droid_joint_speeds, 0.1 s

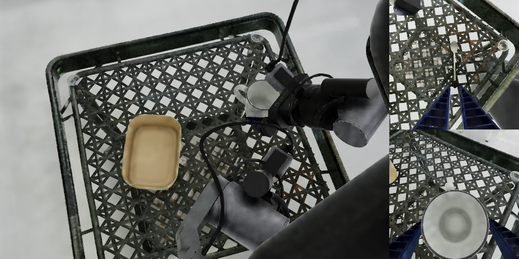R joints 3 -23 19 -91 -19 26 -92, 374 -208 51, 70 22 -68, 30 -95 0, 103. L joints -17 22 -60 -109 17 70 92, 192 -49 91, 14 -41 -90, -94 -33 0, 18. Camera 80 183 958, 33 -23 -92, -57 -82 0

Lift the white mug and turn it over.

[0.01, 0.00, 0.00, -0.01, 0.00, 0.00, 0.00, 0.00, 0.00, 0.00, 0.00, 0.00, 0.00, 0.00, 0.00, 0.83]
